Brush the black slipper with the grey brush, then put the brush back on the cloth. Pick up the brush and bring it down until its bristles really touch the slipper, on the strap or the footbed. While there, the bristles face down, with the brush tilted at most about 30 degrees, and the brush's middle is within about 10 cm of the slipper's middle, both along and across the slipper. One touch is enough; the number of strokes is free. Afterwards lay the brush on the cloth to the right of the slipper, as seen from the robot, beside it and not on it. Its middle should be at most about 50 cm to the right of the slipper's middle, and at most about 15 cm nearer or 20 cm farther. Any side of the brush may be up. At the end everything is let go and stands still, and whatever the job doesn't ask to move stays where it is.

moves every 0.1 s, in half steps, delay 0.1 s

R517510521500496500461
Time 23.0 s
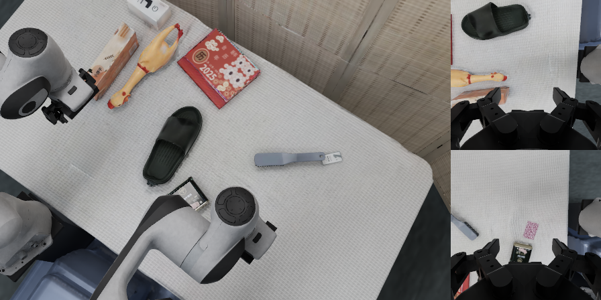C574 R508783280500600499437499422085e435698188 L410784358498600501438500422085e338697266

R534520543500492500461
R563540578500482500465
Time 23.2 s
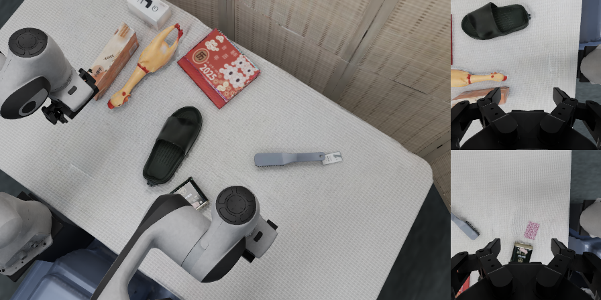C574 R510783282500600499439499421077e437696190 L410784358498600501438500422085e338697266

R578552597500474500474
R586556606500468500483
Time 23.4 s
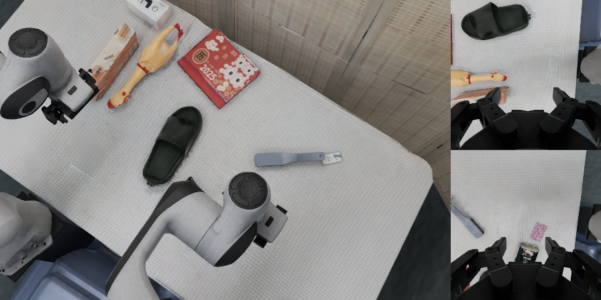C574 R516788290500600499445500416059e445692200 L410784358498600501438500422085e338697266

R583554603499464502492
R581554602500462500500
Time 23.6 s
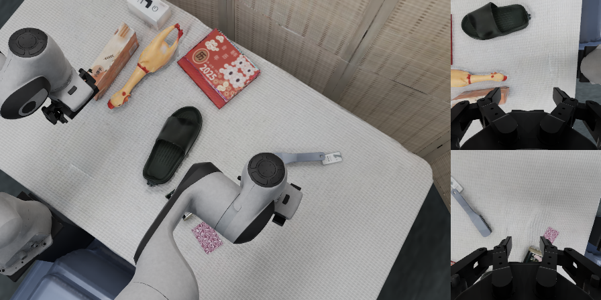C574 R525794301500600499456499410046e456689213 L410784358498600501438500422085e338697266

R581558602500462500500
R579566602501462502500
